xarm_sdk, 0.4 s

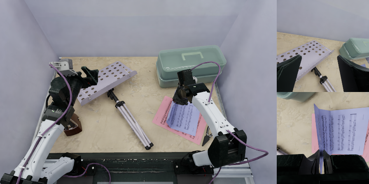R 316 -226 158, 44 1 -90, -38 -91 -19, 9. L 369 215 351, 98 -16 -8, -12 -94 33, 88. Camera -112 -15 977, 51 -1 -86, -1 -100 0
right.set_servo_cartesian([315.7, -226.0, 157.9, -167.8, -23.1, -27.4])
right.set_gripper_position(84)
left.set_servo_cartesian([368.9, 215.4, 351.0, 103.5, -70.4, 68.1])
left.set_gripper_position(850)

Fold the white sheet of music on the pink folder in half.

right.set_servo_cartesian([311.2, -224.5, 164.8, -167.9, -23.6, -24.7])
right.set_gripper_position(48)
left.set_servo_cartesian([368.9, 215.4, 351.2, 103.4, -70.4, 68.2])
